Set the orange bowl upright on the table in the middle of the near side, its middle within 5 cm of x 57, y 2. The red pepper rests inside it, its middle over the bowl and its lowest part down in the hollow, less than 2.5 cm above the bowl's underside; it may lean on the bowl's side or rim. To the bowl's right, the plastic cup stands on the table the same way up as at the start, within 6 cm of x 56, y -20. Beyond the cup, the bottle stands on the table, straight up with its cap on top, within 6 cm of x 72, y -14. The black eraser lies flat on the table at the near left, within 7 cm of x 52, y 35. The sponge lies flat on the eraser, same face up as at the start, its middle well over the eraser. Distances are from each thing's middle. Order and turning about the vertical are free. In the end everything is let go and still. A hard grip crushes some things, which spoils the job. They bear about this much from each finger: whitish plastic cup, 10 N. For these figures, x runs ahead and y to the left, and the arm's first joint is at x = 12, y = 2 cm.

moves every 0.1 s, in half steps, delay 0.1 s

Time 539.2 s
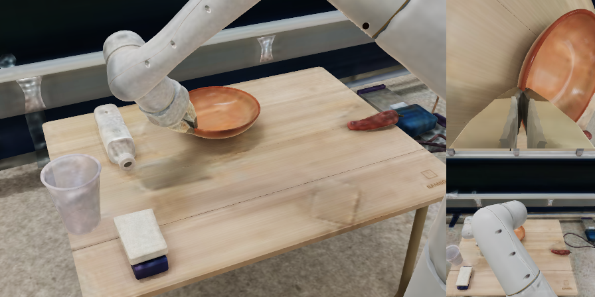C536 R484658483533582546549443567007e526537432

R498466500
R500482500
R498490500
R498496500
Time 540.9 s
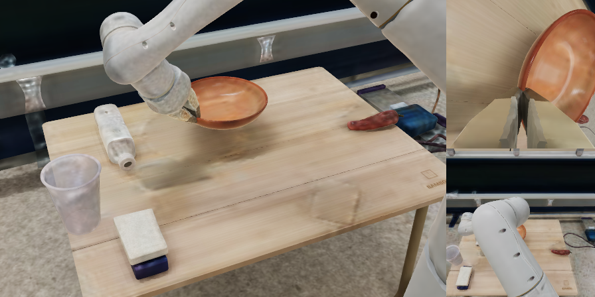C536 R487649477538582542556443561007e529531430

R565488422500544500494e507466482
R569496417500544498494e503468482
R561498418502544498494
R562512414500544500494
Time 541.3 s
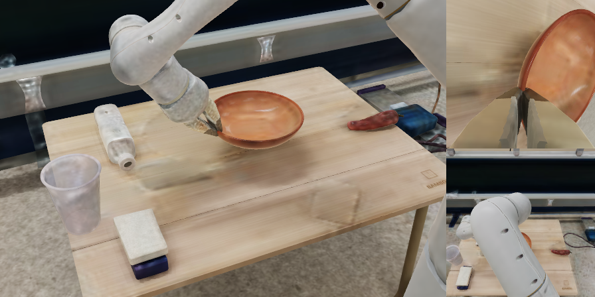C536 R501648460549582528573443539007e531525428

R569522417498544500494
R560538434498538498494e502498500
R547552449500530498494e488510501
R524548472500514498494
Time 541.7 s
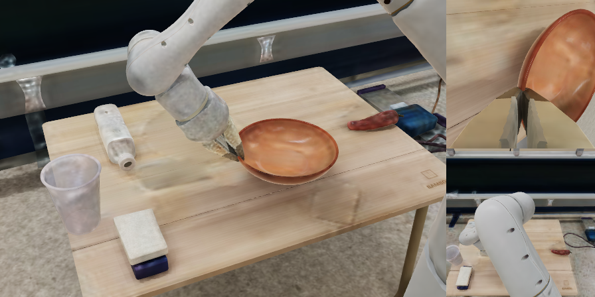C536 R512653445555583512581444515007e534525429

R513544485
R508530495
R506522496
R504512498500500500532
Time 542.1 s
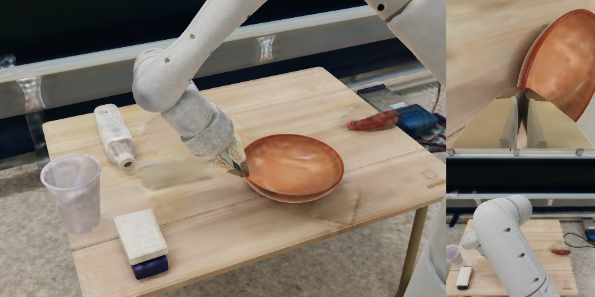C536 R514659442556582510581443513007e531528430

R504506498500500500532
R504506496500500498522e492500495
R504506496500500498505e490500495
R500506494
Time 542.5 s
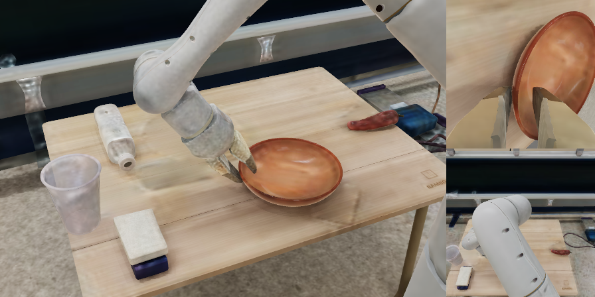C536 R514660443556582510581443512037e531528429

R502506494
R502506496
R502504496
R502504498
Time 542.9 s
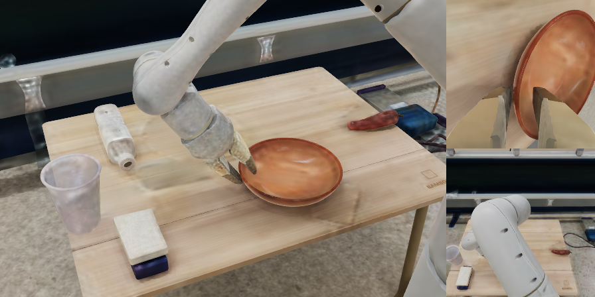C536 R514660442556582510581443512038e530528429

hold
hold
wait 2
R490484499
R480470497
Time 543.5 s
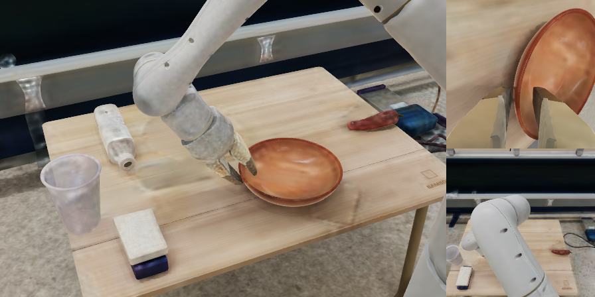C536 R514660442556582510581443512038e530528429

R474436508500508506526
R477412520499516510526
R526422552501532516514
R573446573501544520500e617450518
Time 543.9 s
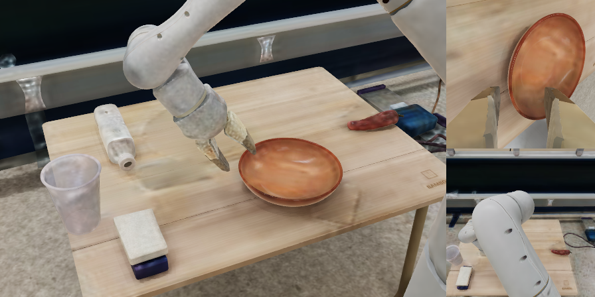C536 R511648443554584504584446506062e536522428

R606462583503548522500e634456521
R610470583505548522500
R614478583505548520500
R618484582507548520500
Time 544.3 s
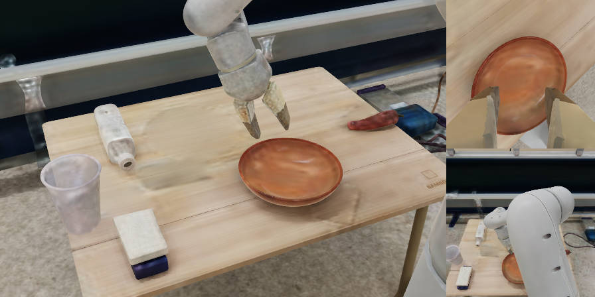C536 R527643456542591491589458481063e557515432

R616488580509548519500
R618488580509548517500
R618492580511546517500
R620498580513546515500
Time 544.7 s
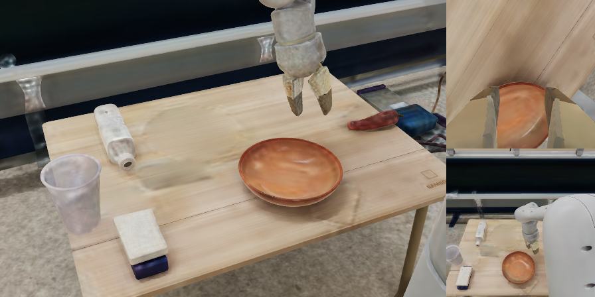C536 R551641474523596485580473447063e582512433

R621502578513548515500
R619508576513546513500
R623516576515546511500
R621524574515546511500
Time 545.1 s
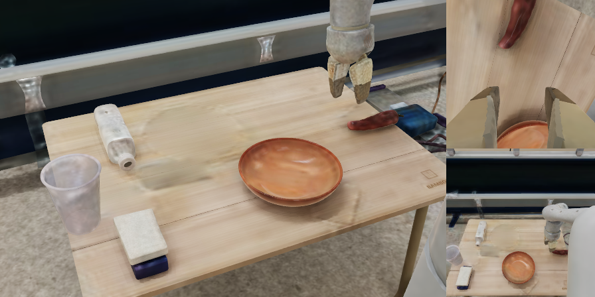C536 R571642488510599489564485425063e598513432

R615536567515542509500
R606546561515538507500
R571546537508524503500
R541544517502512502500
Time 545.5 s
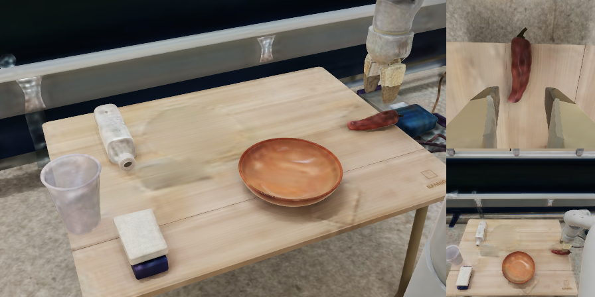C536 R593649503500600500538500407063e610519433

R514524505
R508508501
hold
hold
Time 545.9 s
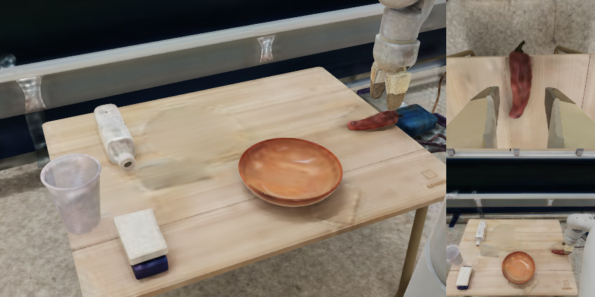C536 R596654504500600500535500406063e611522435

hold
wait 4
R500512500
R500526498
R500544498
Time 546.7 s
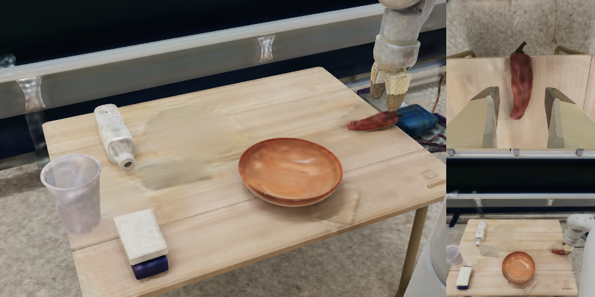C536 R596654505499600500535501406063e612523435

R500558498
R500550496
R500536496
R498520500500502498460
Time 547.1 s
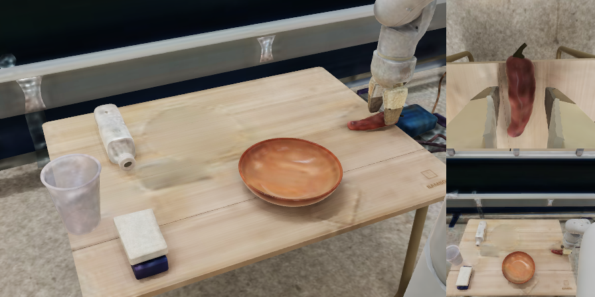C536 R596663504499600500534501406063e611528439

R498514500500502498460
R496506500502498500460
R498502500500498500470
R498500498500500500475
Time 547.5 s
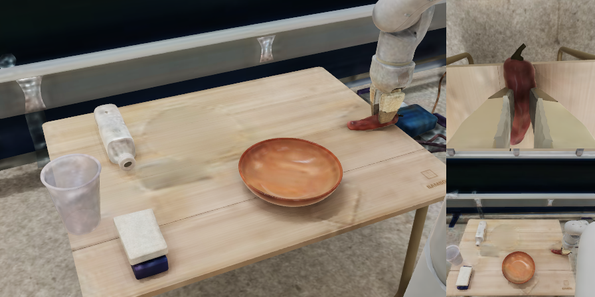C536 R597666505500600501534501406026e610529440

R498500500500500500475
R498500498500500500475
R498494498
R498486498
R498470500
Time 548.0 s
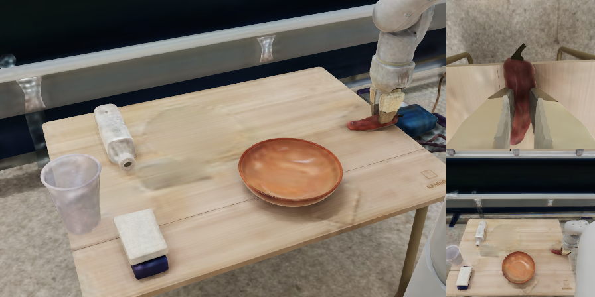C536 R596666504500600501534501406026e610529440

R498458502
R498460502
R498466500
R498480500
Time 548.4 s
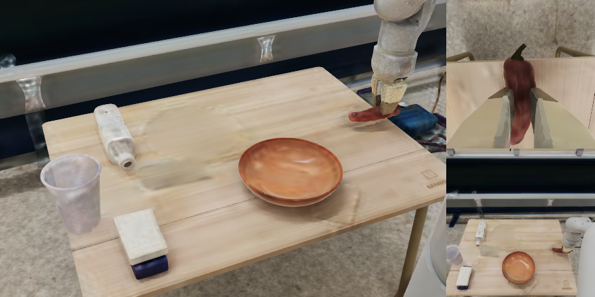C536 R596660504500600501534500406026e611526438

R498490500
hold
hold
hold
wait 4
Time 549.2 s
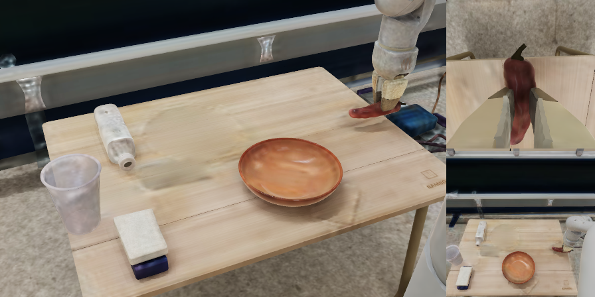C536 R596658504500600501534501406026e611524436

R491490493
R483482483
R453470459
R428466439
R409462426
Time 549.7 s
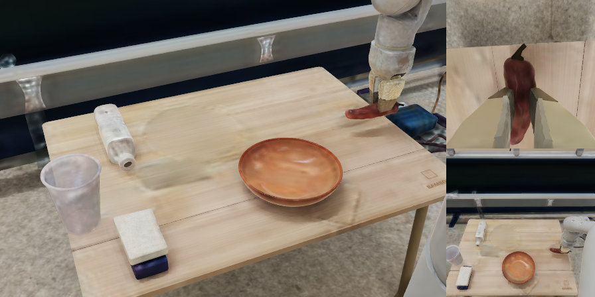C536 R591654497500600500532500405026e609519433

R402464418
R398468417
R398472417
R398478415
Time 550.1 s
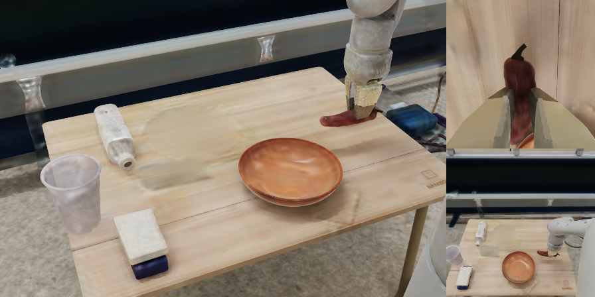C536 R572649479500600500532500405026e603508426

R398480413
R396486413
R396492413
R398508411502494502490
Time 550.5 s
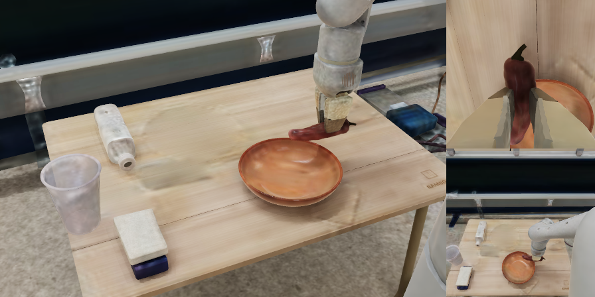C536 R553646461500600500532500405026e594502422

R400520412502494502490
R436552444
R468580476
R495574488
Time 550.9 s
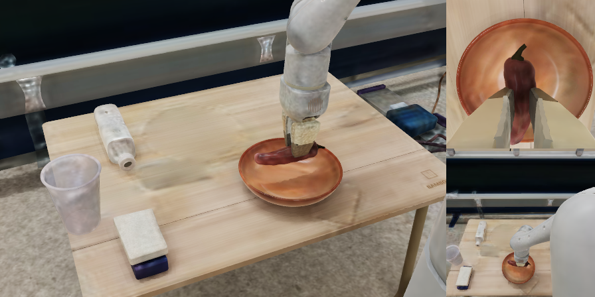C536 R537653448499600502533502406026e582501422

R501552492
R502530498
R502520498
R500510500498500498527
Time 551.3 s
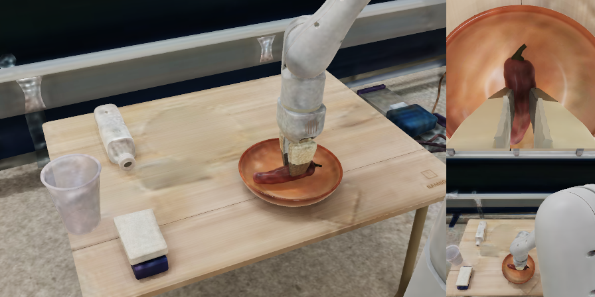C536 R537662446499600501534501406026e575506427

R500504500498500498527
R500502502500500500521
R500502502500500500505
hold
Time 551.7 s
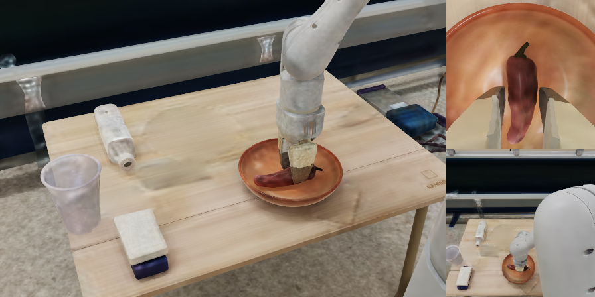C536 R537662446500600500534500406051e574507428

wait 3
R500482500
R502464500
R476430496502500502540
R453406491502500502540
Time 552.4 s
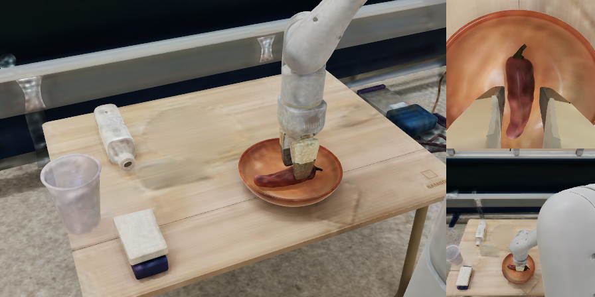C536 R537658446501600500534499406059e576505426

R406414480502496504540
R376434470502496504527
R361450461500494502514
R359456459500494502500
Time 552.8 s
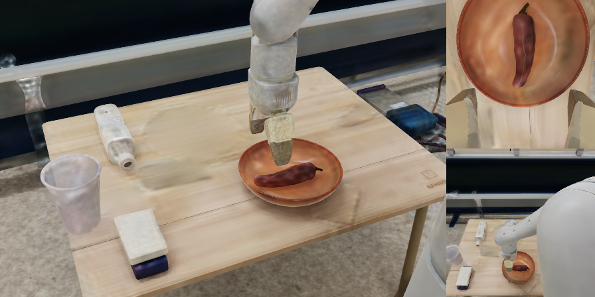C536 R520643442501600500534500406109e574499420

R359462455500494502500
R361466455500494500500
R361472455
R361474453500494500500
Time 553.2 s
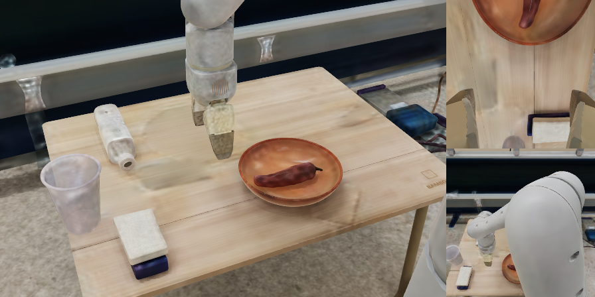C536 R492635434500600500536500407111e560500418

R363478453500494500500
R361480453
R360486451500494500500
R360488449500494500500
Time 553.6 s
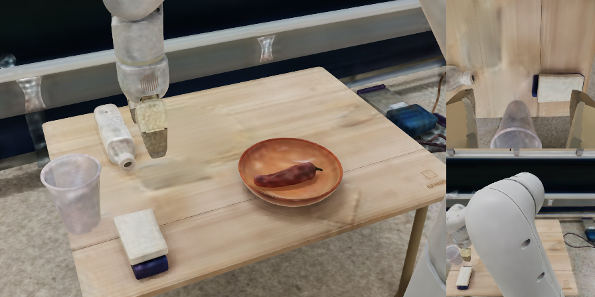C536 R465630427500600501537501407111e541505416

R369496453
R375504454500496500500
R413518464
R450526473
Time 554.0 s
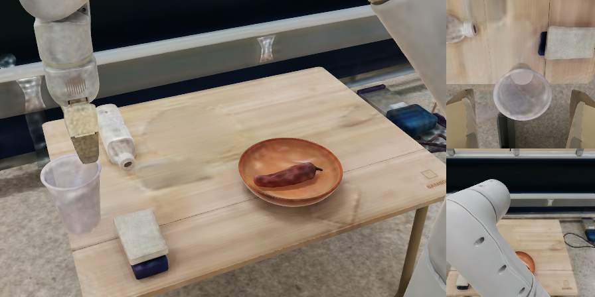C536 R439628419499600501539501408111e523512411

R481518489
R494506494
hold
hold
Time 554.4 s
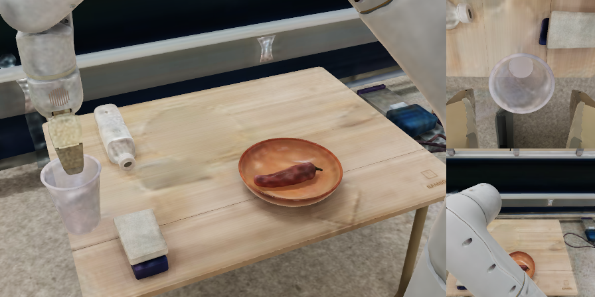C536 R435631417500600501540501408111e518515410

hold
R500516498
R500534498
R500544500
R502544500
R502532500500498500483
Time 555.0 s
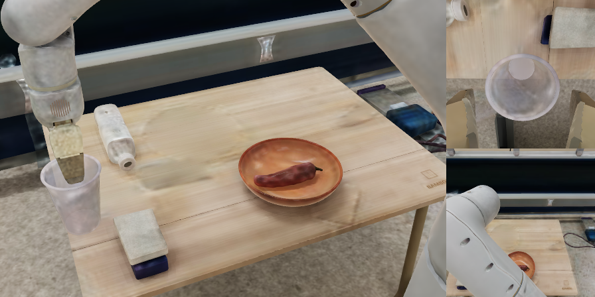C536 R435637417500600501540501408111e516517410

R502520498500498500483
R502510500500500500490
R502506500
hold
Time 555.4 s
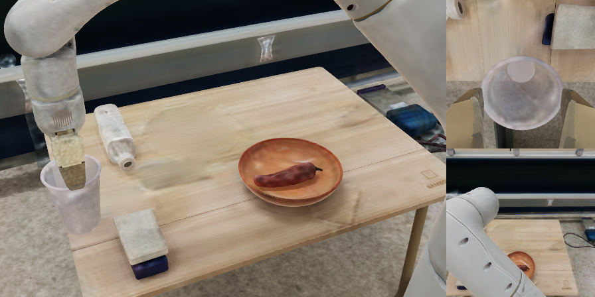C536 R435640417500600501540501408095e515519411

hold
R502502500500498500495
R500500500500498500495
R500500500500500500495
R500500500500500500495
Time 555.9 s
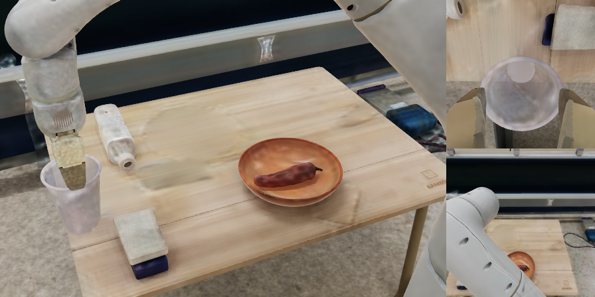C536 R435640417500600501540501409090e515519411

R500500500500500500495
R500500500500500500495
R500500500500500500495
hold
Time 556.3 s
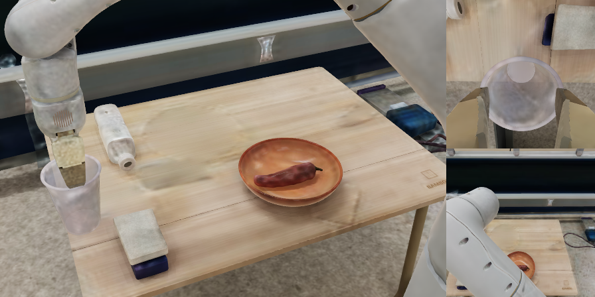C536 R435640417500600501540501408083e515519411

hold
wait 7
R500500500500500500495
R500500500500500500495
hold
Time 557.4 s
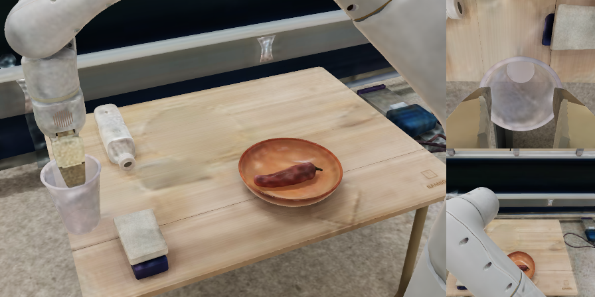C536 R435640417500600501540501408080e515519411

hold
hold
R500500500500500500508
hold
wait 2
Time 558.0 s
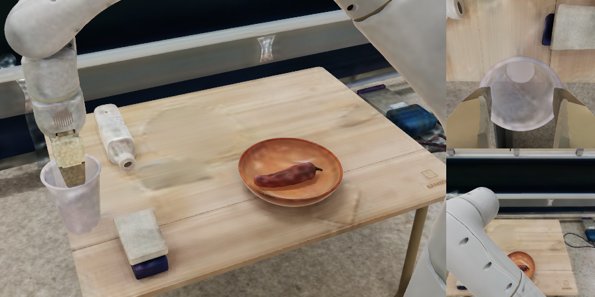C536 R435640417500600501540501408079e515518411

R500492500
R500486500
R500470500
R498454500
R496456500
R496464500
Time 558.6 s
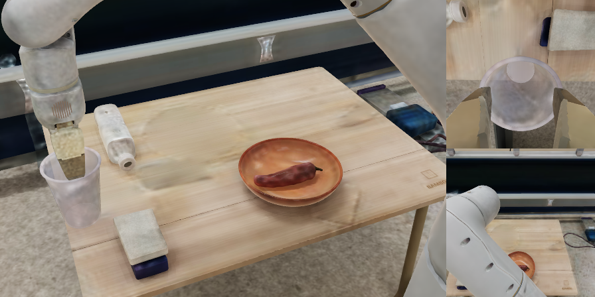C536 R435635417500600501540501409079e516517410

R498478500
R496488500
R498494500
R498494500
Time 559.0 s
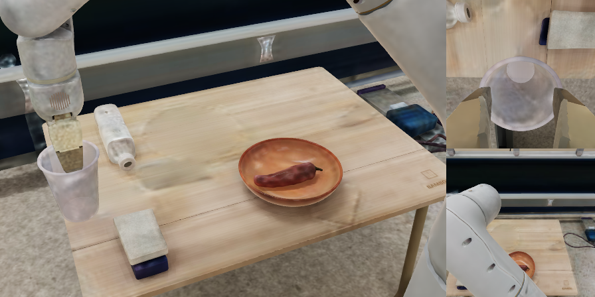C536 R435632417500600501540501408079e517515410

R498494500
R498494500
R498496500
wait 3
R506488502
R512478503
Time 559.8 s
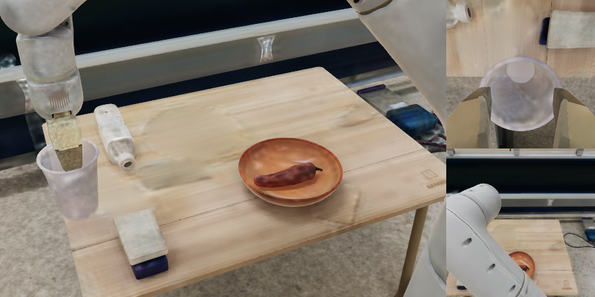C536 R435631417500600501540501408079e518514410

R545468515
R576462525
R601460537
R613462541
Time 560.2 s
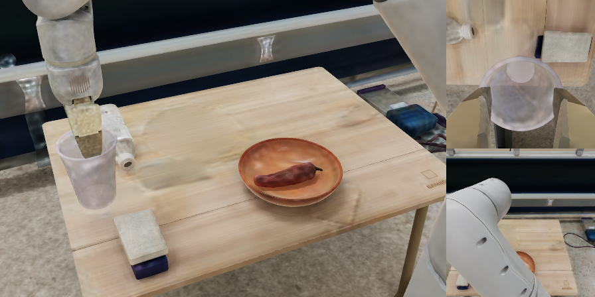C536 R446626420501600501541501409079e528509412

R621468546
R619472546
R621476546
R623480544
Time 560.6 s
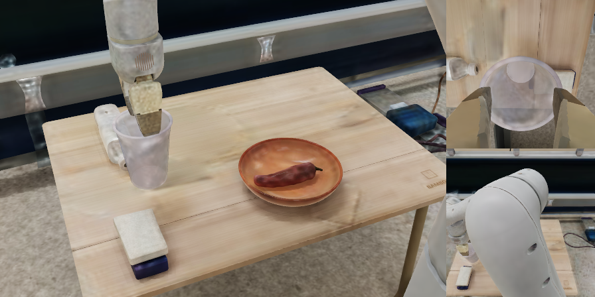C536 R470620428500600501541500409079e549500414

R625484546
R625484546
R625488544
R625490544
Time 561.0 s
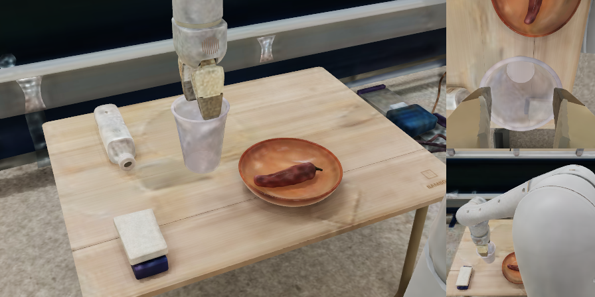C536 R494617436500600501542500409079e569494413

R625492544
R625496544
R627498542
R629500542
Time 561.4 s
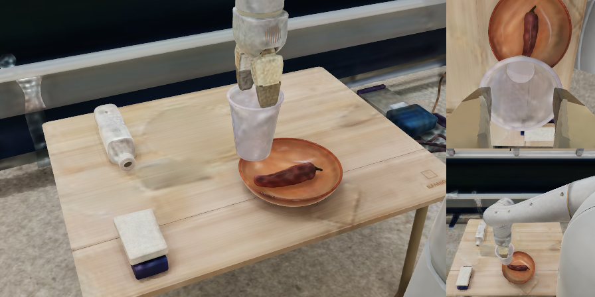C536 R519616444500600501542501409079e587491410

R629504544
R629508544
R629512542
R629516540
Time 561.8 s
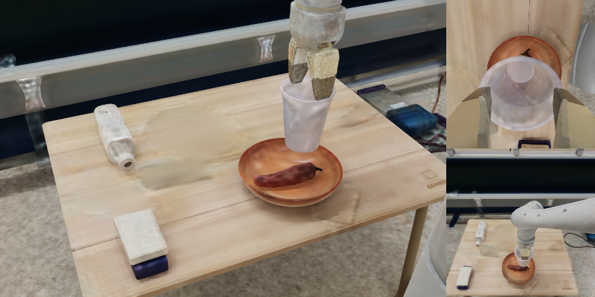C536 R544617452500600501542501409079e602490405

R627522540
R627528538
R625542534
R623554534
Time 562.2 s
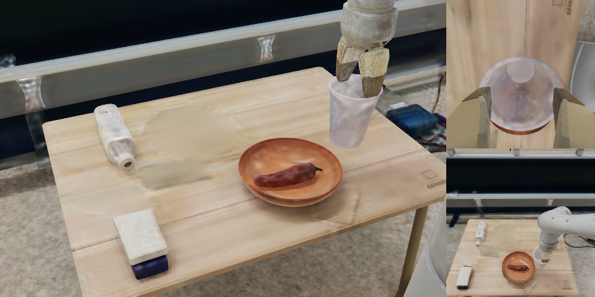C536 R565620460499600501542501409079e611490403

R598570526e530532530
R573580519e519536541
R540570505
R520552499
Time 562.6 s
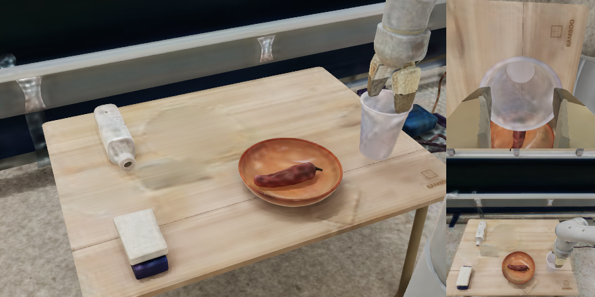C536 R585634466499600502541502409079e616496408

R506534496
R506524496
R504512498500500498531
R504506498500500498531
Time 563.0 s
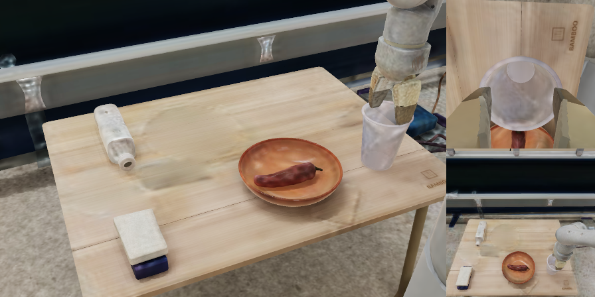C536 R586639466500600501540501409085e615498411

R502504498498500500519
R502504498
R504504498
hold
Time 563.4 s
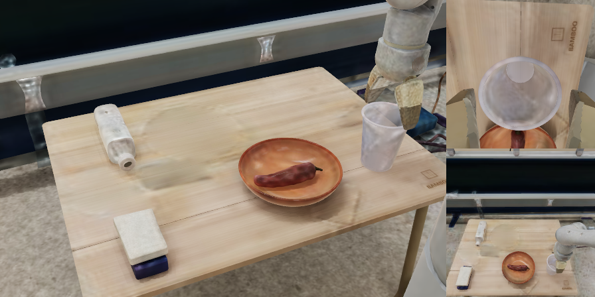C536 R586640466500600501540501409110e615498411

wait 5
R500484500
R498466500
R458452509504488498480
R421450511506476496480
